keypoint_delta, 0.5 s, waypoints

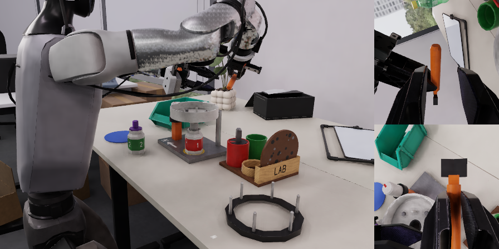R 121 114 812, -2 68 73, 92 29 -25, 12. L 63 127 784, 96 27 -12, -22 92 32, 28. Camera 327, 0 29 96, 100 0 0

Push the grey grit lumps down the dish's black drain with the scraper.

R500500500511503497489497503 L539509493503496502501487499
